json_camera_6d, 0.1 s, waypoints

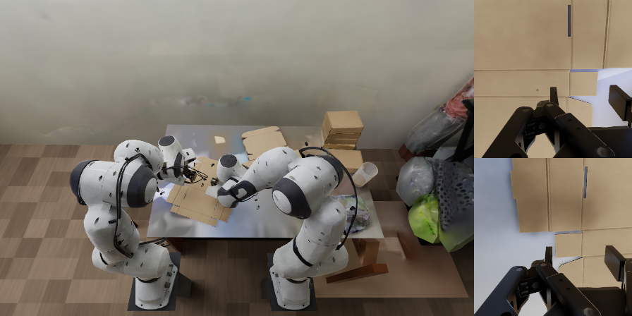R -71 175 1286, -11 48 87, -94 -34 7, 61. L -268 113 1317, 7 54 84, -94 -24 24, 60. Camera 1247, 2 -52 -86
{"right": {"position": [-0.071, 0.175, 1.286], "rotation": [-0.326, 0.807, -0.492, -0.938, -0.339, 0.065], "gripper": 0.061}, "left": {"position": [-0.268, 0.113, 1.317], "rotation": [-0.325, 0.805, -0.496, -0.943, -0.235, 0.236], "gripper": 0.060}}

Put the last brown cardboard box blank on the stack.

{"right": {"position": [-0.075, 0.187, 1.317], "rotation": [-0.313, 0.810, -0.497, -0.942, -0.332, 0.052], "gripper": 0.060}, "left": {"position": [-0.267, 0.130, 1.346], "rotation": [-0.317, 0.810, -0.494, -0.946, -0.229, 0.231], "gripper": 0.060}}
